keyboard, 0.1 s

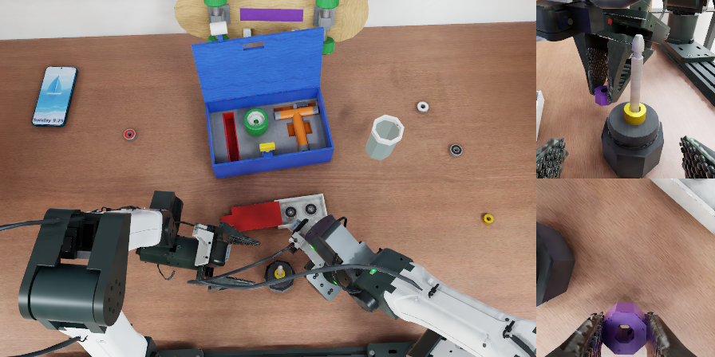R 83 857 163, -30 92 27, 68 0 74, 23. L -44 815 156, 97 18 -13, -13 -1 -99, 70. Camera 891, -1 93 37, 100 1 0

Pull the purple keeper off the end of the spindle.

R> x23 L> x1
